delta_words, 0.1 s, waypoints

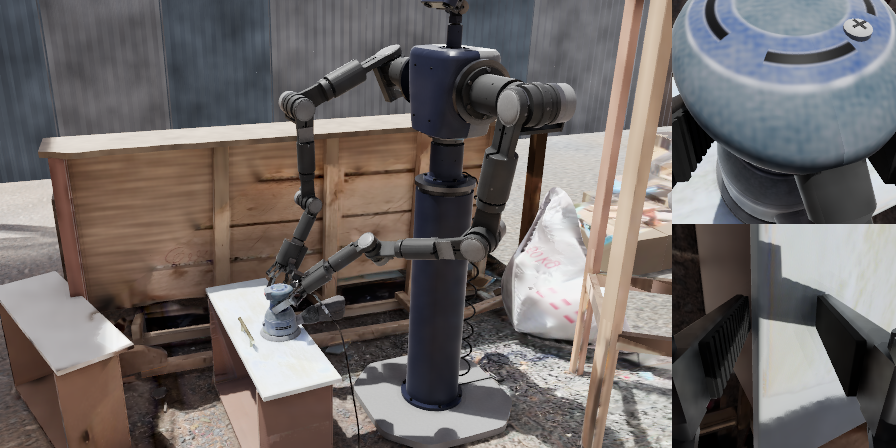R -214 954 1917, -42 88 -21, -78 -47 -40, 41. L -179 861 1658, -80 59 -1, -4 -3 100, 60. Camera 1333, 0 34 94, 100 0 0

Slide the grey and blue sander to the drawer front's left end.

R right 1 down 1 tipaway 0 close 3 L left 10 away 20 cw 1 close 6
